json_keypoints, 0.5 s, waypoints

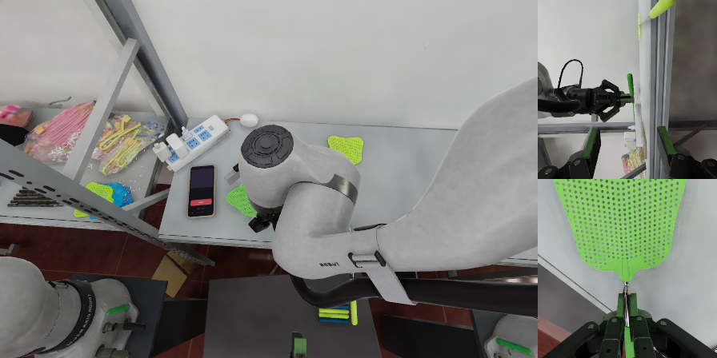R 242 84 50, 1 -1 -100, 75 -66 2, 9. L -13 14 47, 100 1 4, 4 1 -100, 64. Camera 62 65 659, 43 6 -90, 8 -100 -3
{"right": {"points": [240.3, 85.7, 170.4, 230.9, 93.7, 50.2, 252.3, 74.8, 50.7]}, "left": {"points": [-132.9, 13.3, 42.2, -11.5, 14.8, 4.6, -14.6, 14.0, 88.7]}}

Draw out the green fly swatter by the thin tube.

{"right": {"points": [204.0, 78.5, 176.4, 199.9, 86.7, 56.3, 208.1, 68.0, 56.5]}, "left": {"points": [-82.5, 72.5, 56.0, 37.7, 73.8, 14.8, 37.3, 73.3, 98.5]}}
